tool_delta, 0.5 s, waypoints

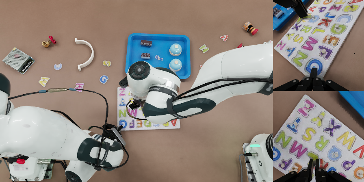R -1 965 302, 2 100 2, 76 -3 65, 9. L -107 1021 201, 37 70 62, 56 36 -74, 0. Camera 1043, -3 93 35, 100 3 0

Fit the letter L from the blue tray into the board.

R478499526503500518491 L487504506500498500499
